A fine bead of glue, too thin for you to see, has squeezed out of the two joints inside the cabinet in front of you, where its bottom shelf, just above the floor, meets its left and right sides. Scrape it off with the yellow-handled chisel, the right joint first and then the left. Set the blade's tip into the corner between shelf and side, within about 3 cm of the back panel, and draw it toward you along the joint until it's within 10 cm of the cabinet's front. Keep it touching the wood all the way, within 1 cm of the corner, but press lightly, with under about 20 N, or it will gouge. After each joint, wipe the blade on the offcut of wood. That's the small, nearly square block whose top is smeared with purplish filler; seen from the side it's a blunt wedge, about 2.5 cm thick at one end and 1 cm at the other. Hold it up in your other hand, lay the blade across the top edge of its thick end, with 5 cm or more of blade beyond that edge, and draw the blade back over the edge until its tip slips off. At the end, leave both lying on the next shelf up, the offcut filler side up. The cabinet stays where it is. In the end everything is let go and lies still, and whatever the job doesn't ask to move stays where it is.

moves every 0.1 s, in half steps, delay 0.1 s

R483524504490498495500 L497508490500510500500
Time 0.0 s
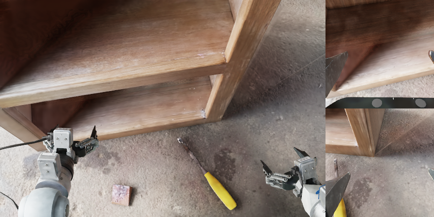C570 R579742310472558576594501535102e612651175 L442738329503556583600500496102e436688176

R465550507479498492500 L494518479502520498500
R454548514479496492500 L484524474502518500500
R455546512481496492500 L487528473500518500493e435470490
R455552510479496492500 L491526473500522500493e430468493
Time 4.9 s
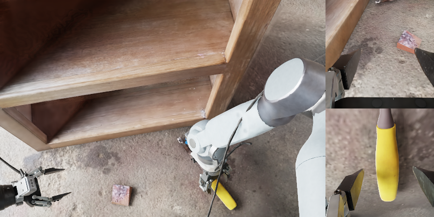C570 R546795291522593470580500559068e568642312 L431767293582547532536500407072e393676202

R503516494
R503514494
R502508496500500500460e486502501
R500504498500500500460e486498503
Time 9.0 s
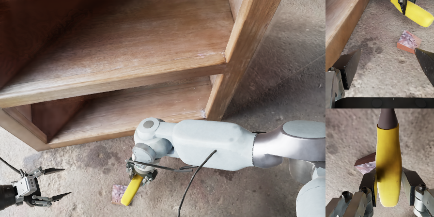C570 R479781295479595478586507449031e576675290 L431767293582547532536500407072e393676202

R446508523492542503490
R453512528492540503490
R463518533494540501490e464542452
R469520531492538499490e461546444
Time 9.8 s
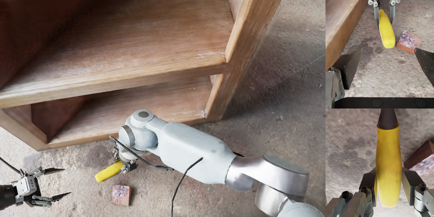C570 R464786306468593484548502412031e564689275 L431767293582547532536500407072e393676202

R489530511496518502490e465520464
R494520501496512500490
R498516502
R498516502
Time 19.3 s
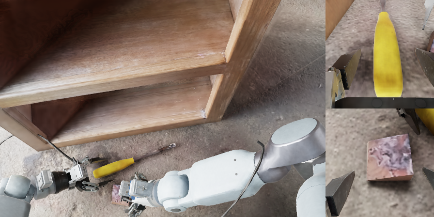C570 R470796285449586507514500599091e577672292 L460795307583547531535500406072e413693226

R492514501e497516486 L505510507
R494510499e502514484 L504508504
R500506498500504500460 L502502504500500500460
R502504502500502500460 L500498504500500500460
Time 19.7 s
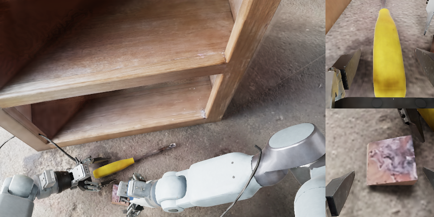C570 R468798285449586507514500599086e576674290 L461797307583547531535500406066e415693228

R502502500500502500460 L500498504500500500460
R502502498500500500460 L502498504500500500460
R502502498500500500460 L502498504500500500471
R502502498498500500460 L502498502502500500471
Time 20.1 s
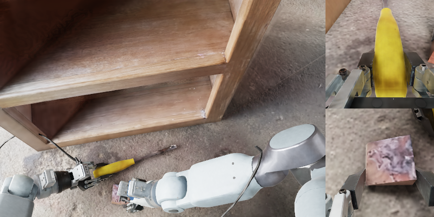C570 R468798286448585508514500599062e576675290 L461798307583547531535500406031e415693228

R502502498498500500460 L500498502502500500471
hold
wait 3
R502466498 L500472500
R504432498 L500444502
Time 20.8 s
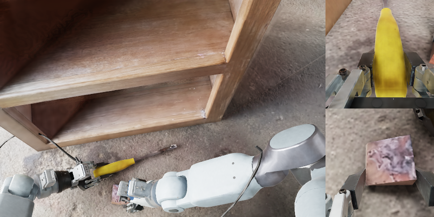C570 R468798286448585507514500599062e576675290 L461797308583547531535501406031e415693228

R518424500506484501490 L508430521506500499490
R535436493510470499490 L520428540510498499490
R553462489508468497490 L527444555514496499490
R547472489508470497490 L528458561516496500490
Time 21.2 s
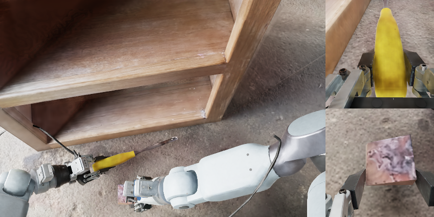C570 R474787285450586505504497600062e583666295 L462786311582546533536503407031e410691219

R537480494506476497490 L523472552514496499490
R535480491506474499490 L521470556514494499490
R541480492508472499490e521462514 L522470562514492501490
R539484494506478497490e519468510 L523472556512494501490
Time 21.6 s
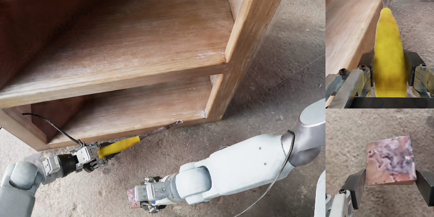C570 R485783282452587499481491598062e588657300 L467779323580543541540513409031e412692220

R535484493506476497490 L520474558510494505490
R539480494508470497490 L520478564509492509490
R537484496506476499490 L522474558511492507490
R537484494506476499490 L522478558509492509490
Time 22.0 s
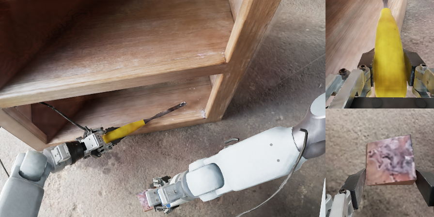C570 R493780281455589495464487592062e590649302 L471775335576543549544522413031e415693222

R541482492508472497490 L522482564507488513490
R535482493506476497490 L522478560509490511490
R535482491506476497490e514470505 L524478561509490511490
R541482492506472497490e516468504 L520486566506488517490
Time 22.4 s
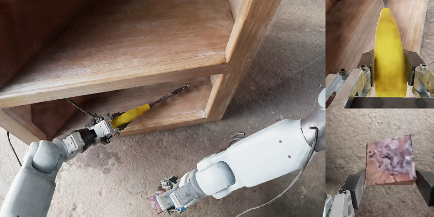C570 R502777280458590491447483583062e592642305 L474772347568546557548530418031e418695224

R537484494504478498490 L522480558505490515490
R535484495506476499490 L522478560507488513490
R543482492508472497490 L520482568506486517490
R537484492506476497490 L524482559507490515490
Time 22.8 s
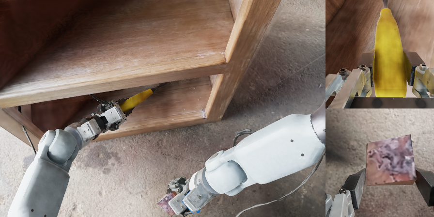C570 R509775278461592489434481573062e594637306 L476770357558551563551538423031e422696227

R537484492506476497490 L522478562507490515490
R541482490506472497490 L518486566506486517490
R537482492506476499490 L522482560507490513490
R539482492506476499490e510470499 L520486558505490515490e512494545
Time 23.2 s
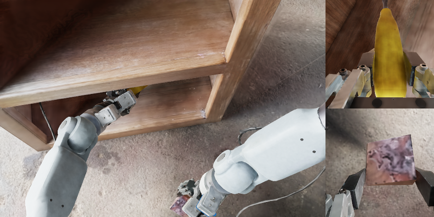C570 R519772277467593487420480556062e594629307 L481767371545555570552548429031e429697234

R541482490506476497490 L512490561504486517490e511492551
R537484492504478496490 L521486556507490515490
R521490494502486498490 L515492532503496508490
R518492498502490498490 L508496525501496506490
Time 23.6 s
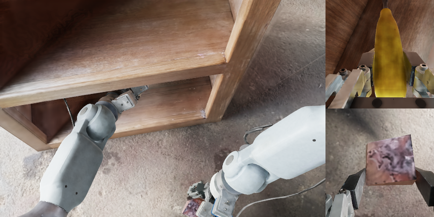C570 R527769276471595486412479543062e595623308 L485765382534556575552555435031e432696242

R518490496504488498490 L501496530501492508490
R518490496504488498490 L509492531503494506490e501490534
R515492493502490500490 L508492525503496506490e491488533
R510492497500490500490 L500498520501498508490
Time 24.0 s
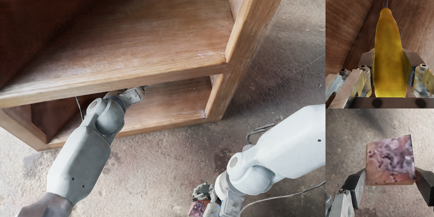C570 R530768275473595486409479535062e595620308 L486764387529557577553558438031e434695247

R508492497500492500490 L504498517502498504490
R508494499502494500490e506494497 L504496518502496504490
R508494497502494500490 L502496516502496504490
R510494497502494498490 L502494518502496504490e494490524
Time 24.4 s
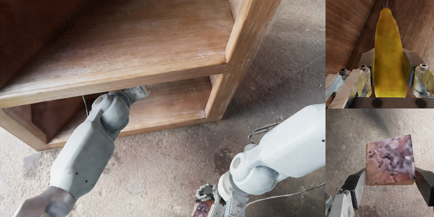C570 R533767275474595486407479531062e596619308 L487764390525557578552560439031e435694250

R506496499 L501496512e486488523
L499498506
L496500504
L496498504
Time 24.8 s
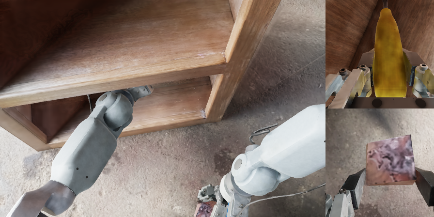C570 R534767274475596486406480529062e596618308 L488764391524557579552561440031e434693253

L496496504
L498496504
L500498504
hold
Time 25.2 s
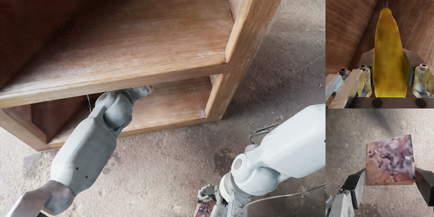C570 R534767274475596486406480528062e596618308 L487763392523557579552561440031e434693254

hold
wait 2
L518516518
L533528531502498498490
L532526527
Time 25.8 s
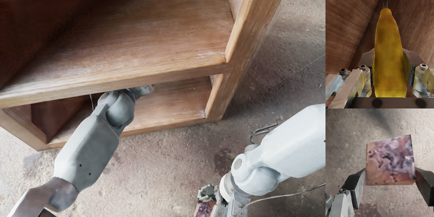C570 R534767274475596486406480528062e596618308 L490765394523556579552562441031e436692256

L518528520498498502490
L516522522498498504490e520478542
L522514520498500504490e516476544
L517514512497502506490
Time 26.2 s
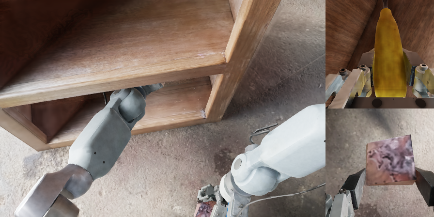C570 R534767274475596486406480528062e596618308 L495769399522557579553561442031e444689263

L512516503496500504490
L510514499
L506512497
L505512492e495494508
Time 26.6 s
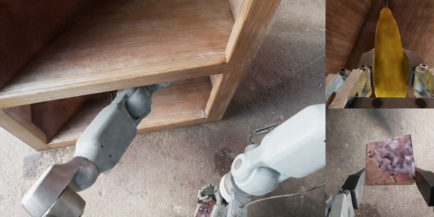C570 R534767274475596486406480528062e596618308 L498771400521559578552561440031e447687267

L505514488e491494507
L505514488
L505514488
L503512490
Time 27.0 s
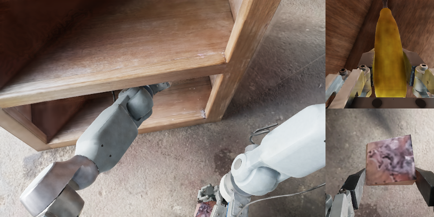C570 R534767274475596486406480528062e596618308 L498772400520558579552562441031e446687268

L503512490
L503512490
L503512490
L505512490
L505510490
L503510490
L503508492
L503508492
L504504496
L504502496
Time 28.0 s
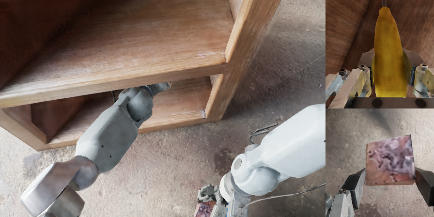C570 R534767274475596486406480528062e596618308 L498773399520558579552562441031e446687268

L502502496
hold
hold
L504496502
L502496502
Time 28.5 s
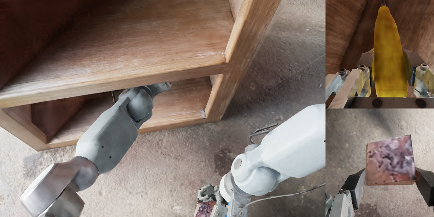C570 R534767274475596486406480528061e596618308 L498774398520559578552561440032e445687267

L502496502
L502496502
L502496502
L506494480500502502490
L510492457
L511494445500504500490
L507496446
L507496448500504498490e457510470
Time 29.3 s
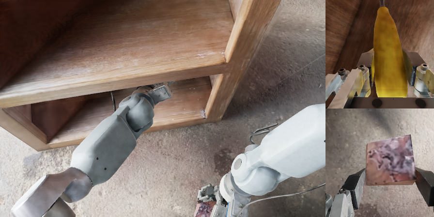C570 R534767274475596486406480528061e596618308 L500773390521560577550561439032e440690261

L505496448e457506472
L503496450502504502490
L503498448502504500490
L501500448
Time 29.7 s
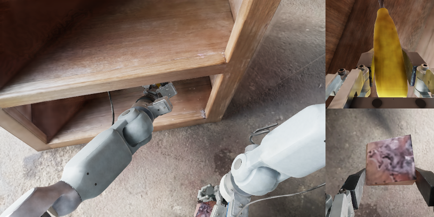C570 R534767274475596486406480528062e596618308 L501772379524559577549561438032e433692254

L501500446500502500490
L501498448
L501500448500504500490
L499500448e470500473
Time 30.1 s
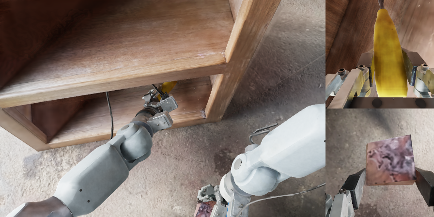C570 R534767274475596486406480528062e596618308 L503772370526559576548561437033e428694248

L499502448
L501500448500502502490
L499502448500504502490
L499502448
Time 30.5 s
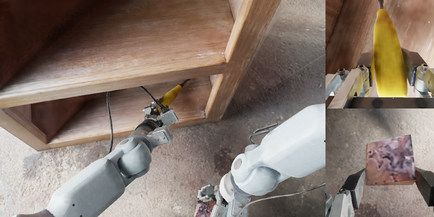C570 R534767274475596486406480528062e596618308 L504772358528559576546561435033e423694241

L499502446500502500490
L499502446
L499502448500502500490
L499502448500504500490
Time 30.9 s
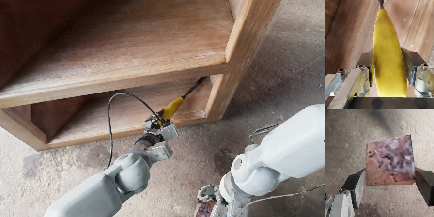C570 R534767274475596486406480528062e596618308 L505772347530559575546560434033e419694234

L499502448
L497502470
L499502472
L497502472502502502490
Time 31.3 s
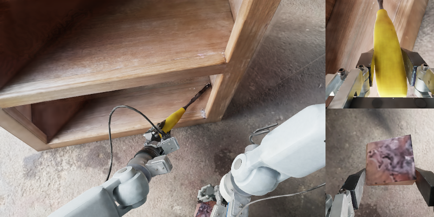C570 R534767274475596486406480528062e596618308 L506772338532559574545560434033e416693229

L497504468
L494504479e498502478
L496504483e500502478
L496504483
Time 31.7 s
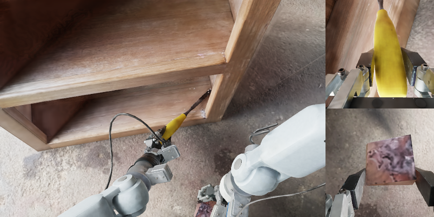C570 R534767274475596486406480528062e596618308 L506772333532558574543561433033e415693225

L496504483500500500490
L493504485
L493504485
L495504485500502502490
